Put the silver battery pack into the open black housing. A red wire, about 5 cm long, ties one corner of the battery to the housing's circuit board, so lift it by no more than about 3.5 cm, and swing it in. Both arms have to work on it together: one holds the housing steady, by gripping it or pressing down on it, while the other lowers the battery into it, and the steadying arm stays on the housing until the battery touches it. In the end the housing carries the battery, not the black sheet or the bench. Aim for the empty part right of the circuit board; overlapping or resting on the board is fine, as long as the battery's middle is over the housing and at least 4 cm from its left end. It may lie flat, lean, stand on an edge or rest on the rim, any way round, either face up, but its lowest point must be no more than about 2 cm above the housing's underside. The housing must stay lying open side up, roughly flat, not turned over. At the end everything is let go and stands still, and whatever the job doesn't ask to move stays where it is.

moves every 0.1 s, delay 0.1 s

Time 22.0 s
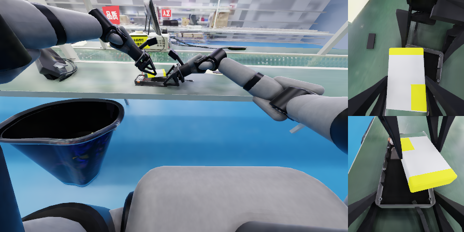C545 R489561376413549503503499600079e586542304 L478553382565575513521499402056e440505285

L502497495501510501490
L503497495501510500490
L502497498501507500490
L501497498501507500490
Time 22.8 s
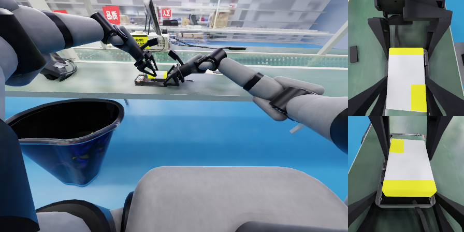C545 R489561376413549503503499600079e586542304 L480553377566575497497499400056e441507288

L498498501
L498498501
L499498501
L499498502
L499498501
L499497501
L499498501
L499498501
L499498501
L499498501
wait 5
L497501499
L495503498
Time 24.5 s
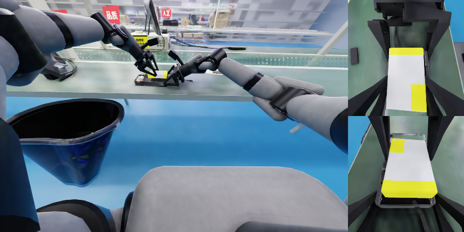C545 R489561376413549503503499600079e586542304 L480552377566575497496500400056e441507288

L493504496499499501490
L495506496
L499508497
L501510498
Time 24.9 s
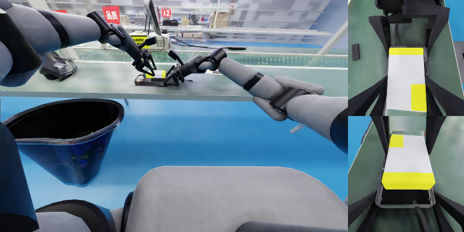C545 R489561376413549503503499600079e586542304 L478552377566575499497501400056e440507287

L501511498
L501513497
L501514497
L501513497
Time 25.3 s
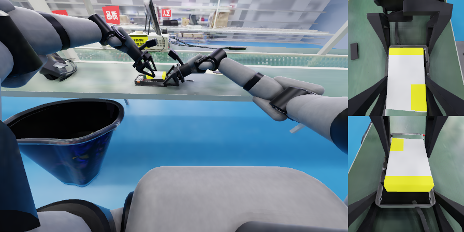C545 R489561376413549503503499600079e586542304 L478554377566575499497501400056e439508287

L501513498
L500513498
L501511497
L501511497
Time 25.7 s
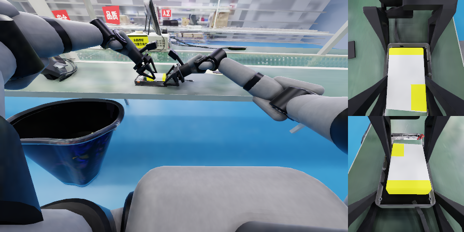C545 R489561376413549503503499600079e586542304 L478556377566575499497501400056e439509287

L501511498
L500511498
L500508497
L501507497
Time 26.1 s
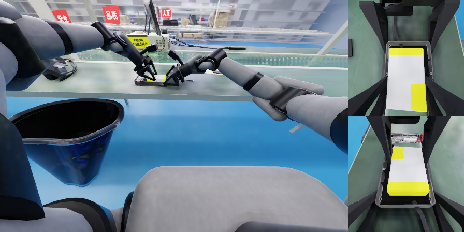C545 R489561376413549503503499600079e586542304 L478558377566575499497501400056e439509287

L501507497
L501507498
L501507498
L501506498
L501504498
L501504498
L500500500500500500490
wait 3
R500501500499500500514 L500500500500500500514
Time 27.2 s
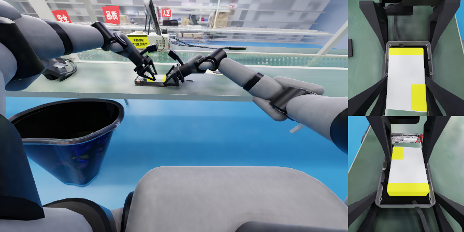C545 R489561376413549503503499600079e586542304 L478558377566575499497501400056e439509287

R500501500499500500512 L500500500500500500506
R500500500500501501509
hold
hold
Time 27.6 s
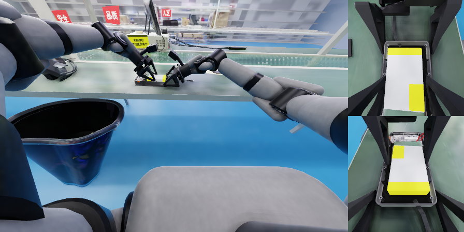C545 R490562376413549503503499600088e586542304 L478558377566575499497501400062e439509287

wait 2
R504497500 L500495500
R508495499 L500489500
R517490500 L497479500
R523484501 L493472500
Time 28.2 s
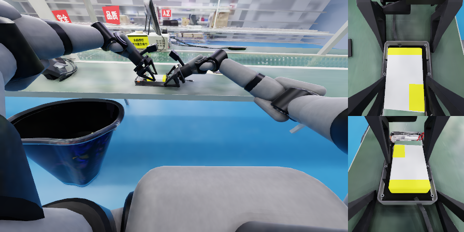C545 R491561376413549503503500600089e588541303 L478557377565576498497500400062e439509287

R526473501 L486462502501500500517
R524461500 L481459502501500500517
R513468500 L487475502501500500509
R503480500 L497491501
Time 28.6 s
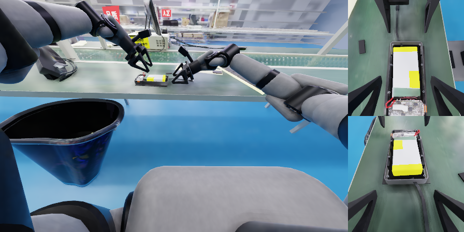C545 R501556376413550503505501600089e593538301 L472545377566575499498501400077e440506286

R498489499 L502498499
R498491498 L502499499
R498491498 L502499499
R497491498 L502499499
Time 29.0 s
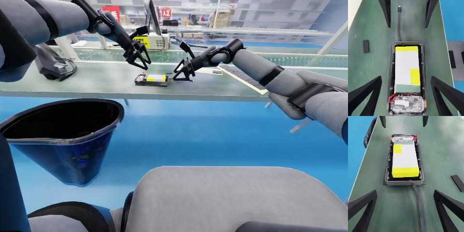C545 R501553376413550504505500600089e593537300 L471544378566575500498501400078e440505286

R498493499 L502499499
R499494500
R499496500
R500498500
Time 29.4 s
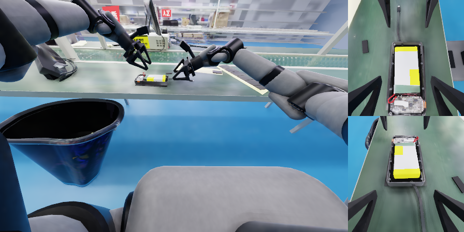C545 R501553376413549503504500600089e593537300 L471544377566575499498501400078e440505286

hold
hold
hold
hold
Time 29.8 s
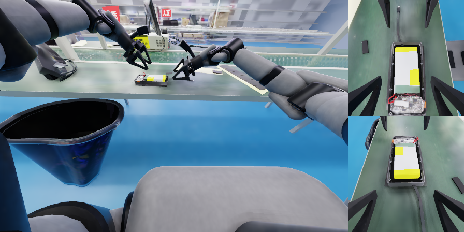C545 R501552376413549503504500600089e593537300 L472544377566575499498501400078e440505286

hold
hold
hold
hold
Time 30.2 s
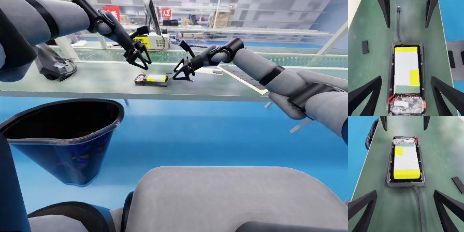C545 R501552376413549503504500600089e593537300 L472543377566575499498501400078e440505286

hold
hold
hold
hold
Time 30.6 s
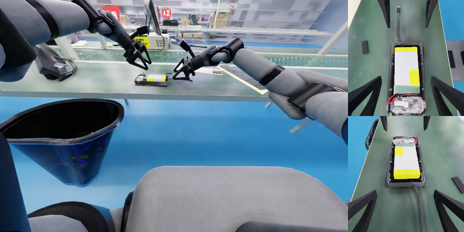C545 R501552376413549503504500600089e593537300 L472543377566575499498501400078e440505286

done
